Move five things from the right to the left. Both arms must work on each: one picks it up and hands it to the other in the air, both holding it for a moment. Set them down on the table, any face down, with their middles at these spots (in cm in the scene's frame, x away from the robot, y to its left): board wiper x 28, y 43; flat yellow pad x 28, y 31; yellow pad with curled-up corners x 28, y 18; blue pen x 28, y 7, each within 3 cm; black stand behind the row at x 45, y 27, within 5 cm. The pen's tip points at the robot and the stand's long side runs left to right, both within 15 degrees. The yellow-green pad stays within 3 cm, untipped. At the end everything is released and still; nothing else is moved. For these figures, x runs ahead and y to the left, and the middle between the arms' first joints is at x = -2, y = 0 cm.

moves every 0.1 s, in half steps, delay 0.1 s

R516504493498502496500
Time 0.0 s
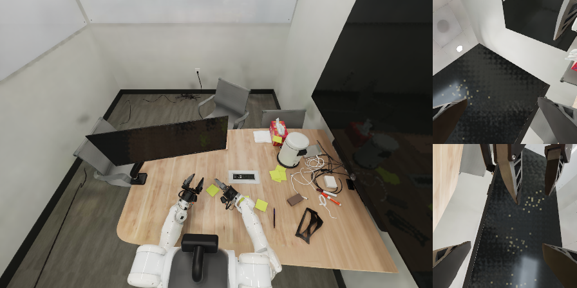C549 R497760395425476562493411456080e561766278 L469750394550456575558581509080e422772268

R529508489494504494500
R561518477487508487500
R582526466483510481500
R608536453477512475500
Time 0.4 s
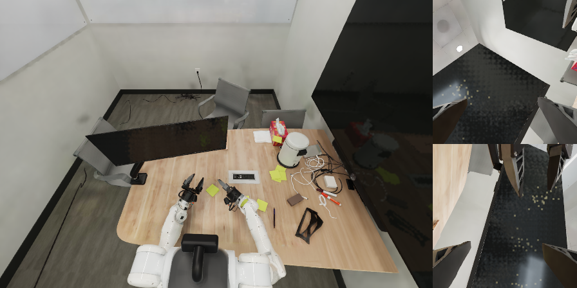C549 R505761393427484566485409462080e566764272 L469750394550456575558581509080e422772268

R620542446473514471500
R627544442473514469500
R625546440473514469500
R623546440473514469500
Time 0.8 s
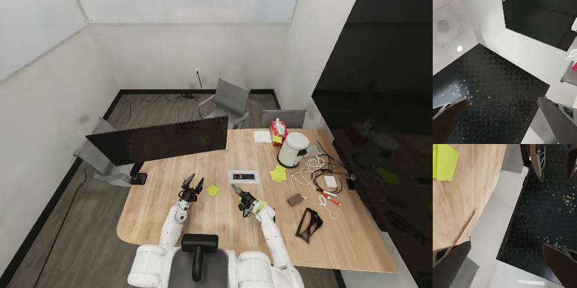C549 R530767384434509575465408480080e580755258 L469750394550456575558581509080e422772268

R621546440471512471500
R623546440471514471500
R623546440471514469500
R621548438471514471500
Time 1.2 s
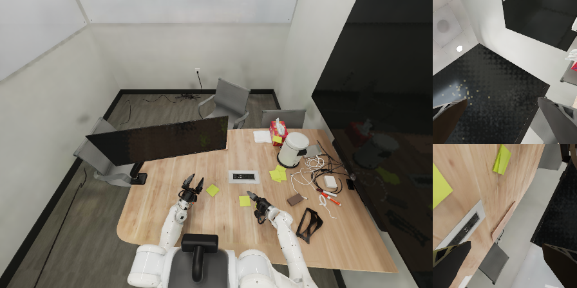C549 R556773374447535578446416501080e589742245 L469750394550456575558581509080e422772268

R621546440471514473500
R623544440471514473500
R625542442473516471500
R626540444473516471500
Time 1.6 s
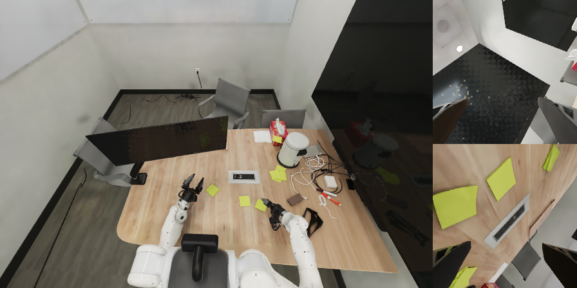C549 R581781363465558573432430523080e592733238 L469750394550456575558581509080e422772268

R626538444473516473500e520452491
R628536446473516473500e522446497
R625540442471514471500
R626538444471514473500
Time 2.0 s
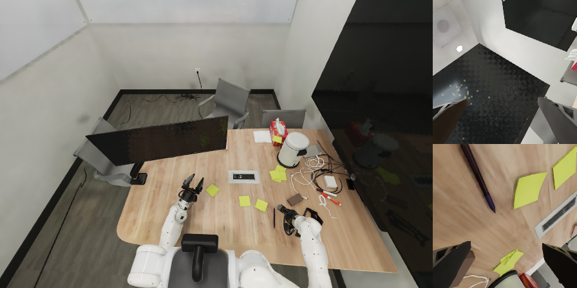C549 R608788353486576564424451543080e594726236 L469750394550456575558581509080e422772268

R626534448473516473500
R622530452475514473500
R614526453477514475500e521460525
R606524457477512477500e521458529
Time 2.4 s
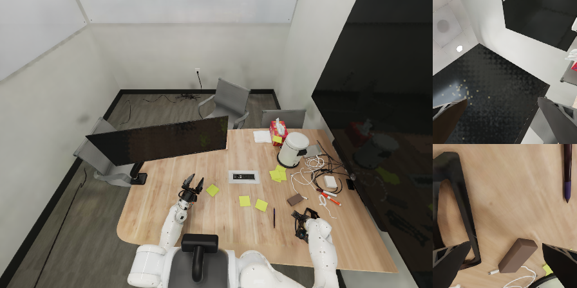C549 R633794342508587549423474558080e597721239 L469750394550456575558581509080e422772268

R598526457477510477500
R584522466481510481500
R571516473485508485500
R549508484489506488500
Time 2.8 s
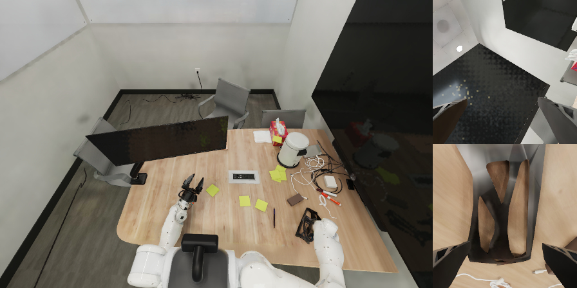C549 R651799334524590535426494567080e600716244 L469750394550456575558581509080e422772268

R534504490494504492500
R516500497
R506500500
hold
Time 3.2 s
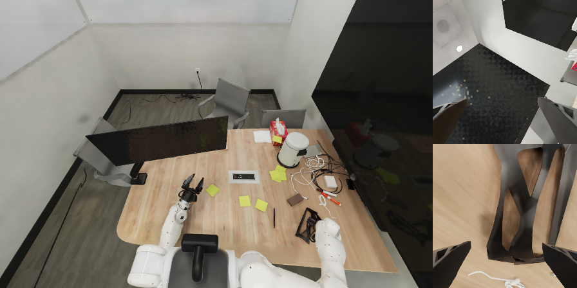C549 R657800332529591531427500569080e601714247 L469750394550456575558581509080e422772268

hold
R490502506500498500460
R478506511500498498460
R469510513500498498464
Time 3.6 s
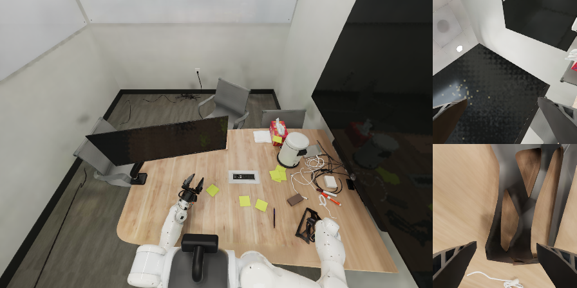C549 R656801332529591531427500568057e601714247 L469750394550456575558581509080e422772268

R467514514500498500483
R480516507500500502493
R492514504
R500514504
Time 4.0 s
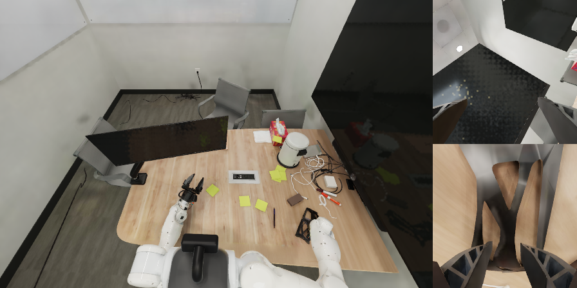C549 R651804334529591531426500568031e602714248 L469750394550456575558581509080e422772268

R500518502
R502524502
R502528502
R502520502
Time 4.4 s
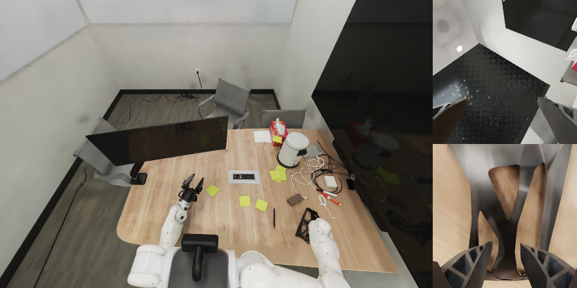C549 R651808334528591531427500568031e602713250 L469750394550456575558581509080e422772268

R502510504
R500504504500500498469
R500500502500500498469
R500498500500500500481
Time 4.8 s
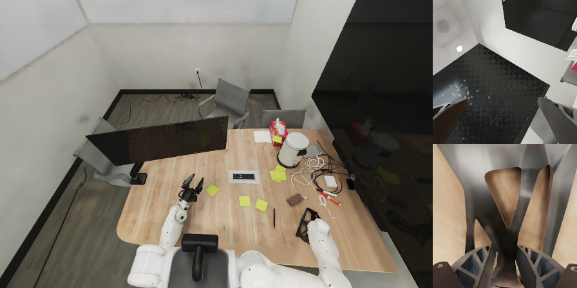C549 R651811335529591531427500568020e603712252 L469750394550456575558581509080e422772268

R500500500500500500481
R500500500500500500481
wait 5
R500494500 L504500496494504500500
R500490500 L508500494490508498500
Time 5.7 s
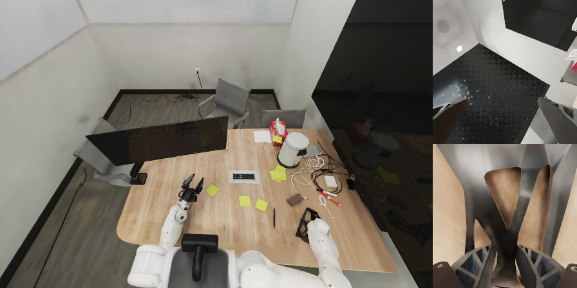C549 R651810335529590531427500568020e603712252 L469750394550457575558581508080e422771268

R494480500502498502490 L513498485482514499460
R488472499504498504490 L521498479474522499460
R470458499510494506490 L527494471466528498464
R454452500514490509490 L529494469460530498484
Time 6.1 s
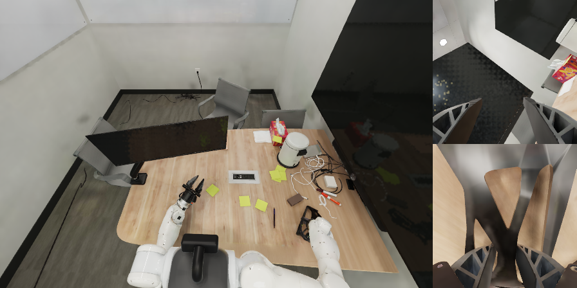C549 R649804336527590534425498566020e601714247 L473750391559469574559579486042e418771266

R432450501521488515490 L530492467460532498494
R420452502527484517490 L530490467462532498500
R410454504529482519490 L533490468462532498500
R408458502529482519490 L533490468462532498500
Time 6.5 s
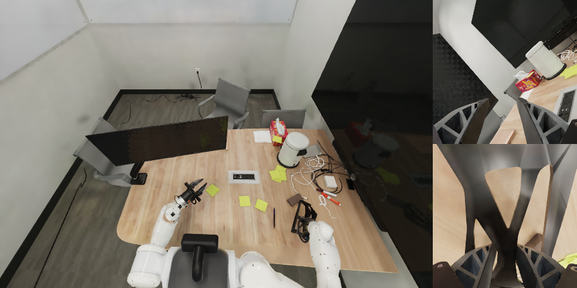C549 R635792339514585551419480555020e596719235 L480750384576489565553568449032e410768267

R406462506531480519490 L531490471462532498500
R406464508533480520490e472502453 L531490471462532498500
R406466508531480521490e474502461 L533490470462532498500
R406468506529480519490 L533492470460532498500
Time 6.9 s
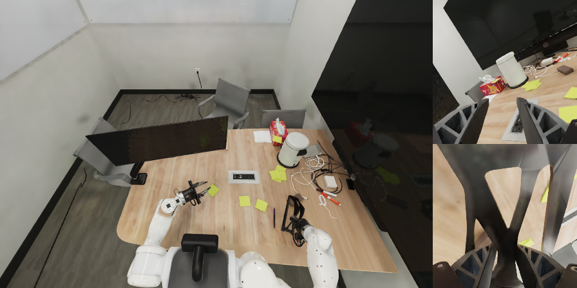C549 R615783342493571570416458534020e590721225 L487749377589504546539546420032e405766275

R406468508531480519490 L531494473460532498500
R404466511533480518490 L531494473460532498500
R404466513533480518490 L531494473460532498500
R405462515533480518490 L531494473460532496500
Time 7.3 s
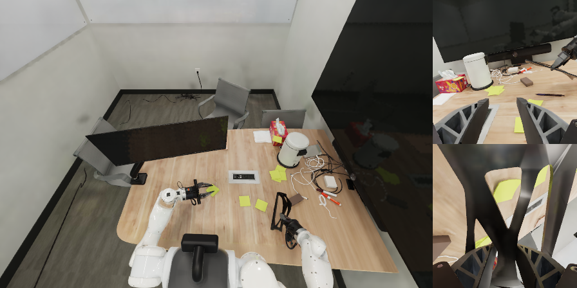C549 R596776344473551582419442510020e586723220 L494748370597512521518518403032e405764286

R405460515533478518490 L533494472460532496500
R405460515533478518490 L535494472458534496500
R405460517533478518490e488540511 L535492472460534496500
R405458517533478520490e489546517 L533492472460532498500
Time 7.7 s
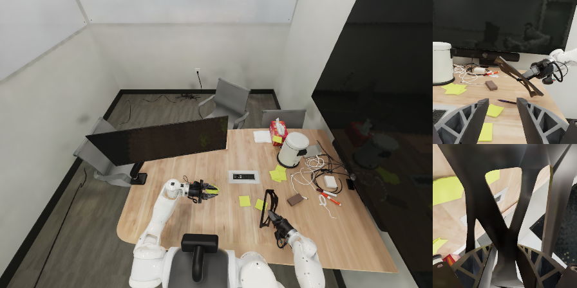C549 R576769347454527585428433483020e584727220 L500747363599512493494487401032e408761298

R407454520535480520490 L531494473462530498500e510476552
R407456520535480518490 L531494475464528498500e506474548
R411458518533480518490 L527502477466526500500
R415458518531480517490 L527498479470524499500
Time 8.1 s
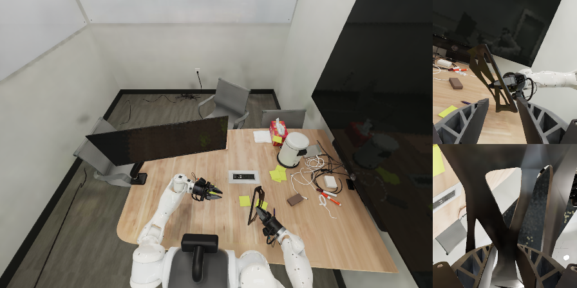C549 R556761350440500580442431457020e582736225 L506746357595504469473461412032e411757307

R421460518529480515490 L535496476476518497500
R425460516529482515490 L539496476480514499500e509484526
R439464515525486513490 L543498474486510499500e501484520
R451470512521490511490 L539504478496506502500
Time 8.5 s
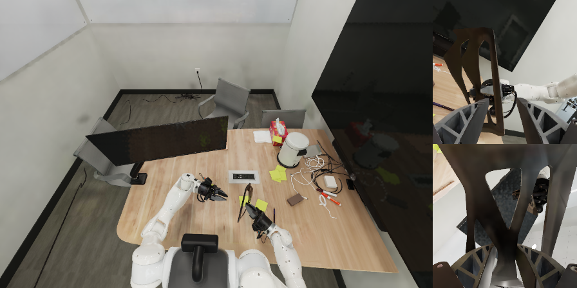C549 R540755352431480569456435438020e582744233 L513745352591496458462448423032e415755312

R466478510514492507490 L531502481
R476482507510494506490 L525496485
R490488504506498502490 L514500491
R496494502 L506500496e494494506
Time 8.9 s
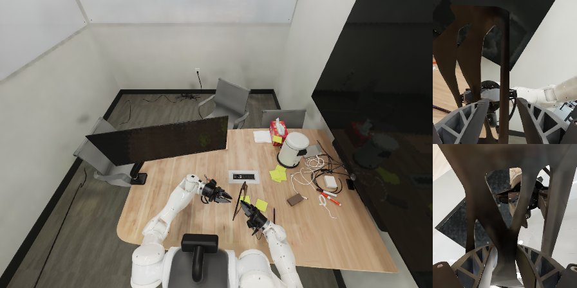C549 R534752353428471564463439430020e581748237 L519745350590496456461447425032e416755313

Le492492506
hold
hold
hold
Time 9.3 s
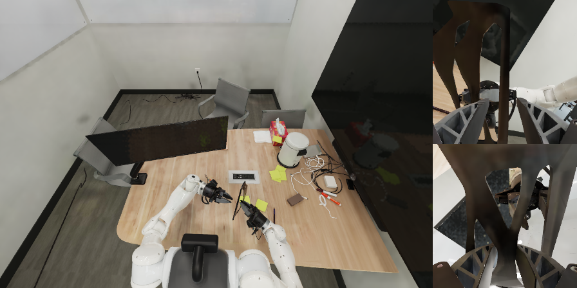C549 R534751353428471563463439430020e581748237 L519745349590496456461447425032e416754314

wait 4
L508500496
L514500493
L525498485
L533498480498500498500
L533496480e508502502
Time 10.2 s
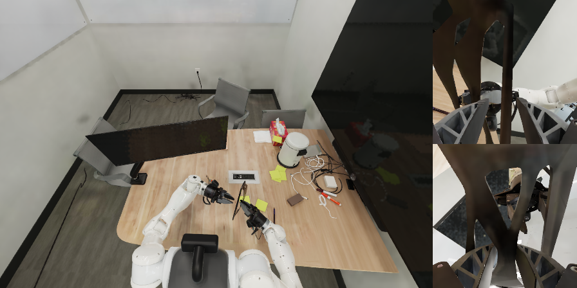C549 R534751353429470563463440430020e580749238 L522745348590496457462447424032e417755314

L529496483e506498506
L519500487
L514498491
L508498494500502500469
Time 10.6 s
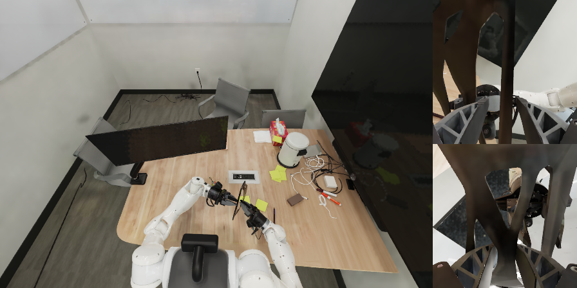C549 R534751353429470563463440430020e580749238 L527745346590496457462447425032e418755314

L504498496498502500469
L504500498500500500483
L504500500500500500487
L504500500500500500487
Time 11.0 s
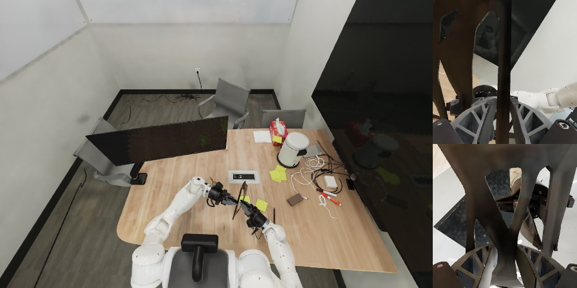C549 R534751354429470564462439430020e580749237 L528745345590495456461447425014e419755314

L504500500500500500487
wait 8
R498500498500500500514
R498500498500500500511
R498500498500500500509
R502504500
R502504500
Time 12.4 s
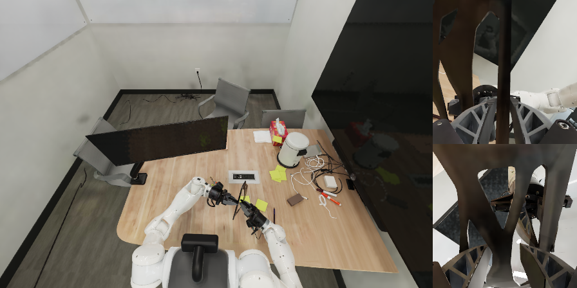C549 R534751353429470563463440429030e580748237 L528745345590496457461447425014e419755314

hold
R508502500 L492500502
R514500495 L486500505
R526502491 L471504513
R533506486496500498500 L459506520502498504490
R543518488488504491506 L437518527509498514490
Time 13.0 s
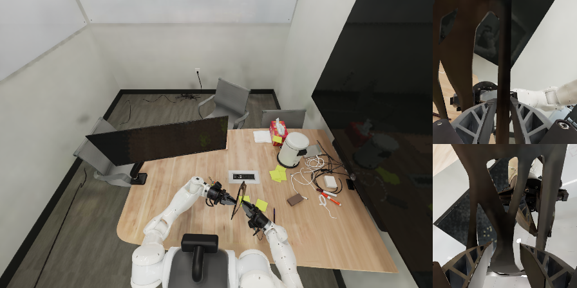C549 R537751352429470564462440430030e581747236 L525745346590496456461447425014e416754314

R551528488483506485506 L421526528515498521490
R554542491475508477500 L407540528523498531490
R556554497467512472500 L399548527528500537490e416438510
R554558497462512468500 L391552527530498541490e414430506
